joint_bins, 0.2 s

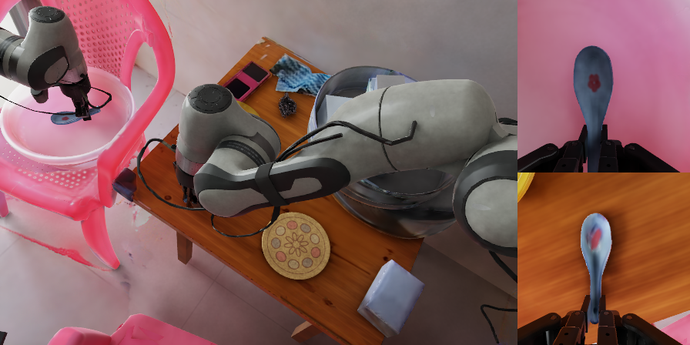R joints 21 47 34 -100 -30 139 119, 395 63 25, -5 6 -100, -78 -63 0, 12. L joints 9 64 -16 -84 23 145 -128, 683 413 -120, 1 -1 -100, 94 35 1, 16. Camera 0 0 864, 51 -9 -86, 9 -98 16

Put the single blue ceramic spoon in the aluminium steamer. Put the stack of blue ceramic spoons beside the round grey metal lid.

128 128 128 128 128 129 128 0 128 128 128 128 128 128 128 1
